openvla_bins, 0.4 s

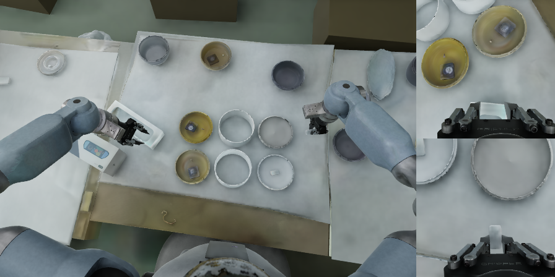R 401 -29 1106, 5 30 95, -12 -94 30, 19. L -232 -2 1047, 40 20 89, -48 88 1, 37. Camera 1132, -5 -30 -95

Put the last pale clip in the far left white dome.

84 123 134 126 128 126 0 128 128 128 128 128 128 92
